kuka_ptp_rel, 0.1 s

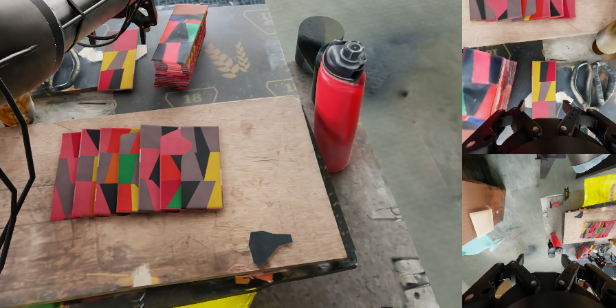R joints 44 -127 110 -95 -69 -41, 375 -368 415, 49 0 -87, 1 100 1, 87. L joints 74 -36 54 -109 -89 -19, 826 209 26, 2 2 -100, -5 100 1, 87. Camera 1 5 716, 63 -1 -78, -1 -100 0

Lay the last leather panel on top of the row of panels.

R: GRIP(87.4)
L: PTP_REL {A1 0.02, A2 0.03, A3 0.40, A4 -0.42, A5 0.00, A6 0.02}
L: GRIP(87.1)
